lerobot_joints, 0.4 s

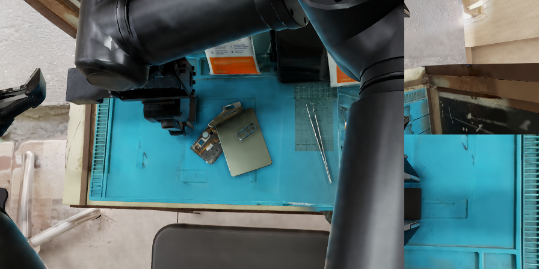R joints -84 -9 108 -99 -84 72 -5, 321 4 16, -1 0 -100, 100 0 -1, 50. L joints 22 11 13 -160 30 82 10, 359 234 150, 81 -9 -57, -11 -99 -1, 107. Camera 145 -197 726, 18 23 -96, 3 -97 -23
{"right_j1.pos": -83.7, "right_j2.pos": -9.4, "right_j3.pos": 107.6, "right_j4.pos": -98.6, "right_j5.pos": -84.3, "right_j6.pos": 72.2, "right_j7.pos": -4.6, "right_grip.pos": 47, "left_j1.pos": 22.2, "left_j2.pos": 11.2, "left_j3.pos": 12.9, "left_j4.pos": -160.3, "left_j5.pos": 30.4, "left_j6.pos": 82.3, "left_j7.pos": 10.2, "left_grip.pos": 100}

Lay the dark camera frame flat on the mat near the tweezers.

{"right_j1.pos": -83.6, "right_j2.pos": -15.2, "right_j3.pos": 101.4, "right_j4.pos": -99.7, "right_j5.pos": -104.5, "right_j6.pos": 75.5, "right_j7.pos": -23.9, "right_grip.pos": 47, "left_j1.pos": 22.2, "left_j2.pos": 11.2, "left_j3.pos": 12.9, "left_j4.pos": -160.3, "left_j5.pos": 30.4, "left_j6.pos": 82.3, "left_j7.pos": 10.2, "left_grip.pos": 100}
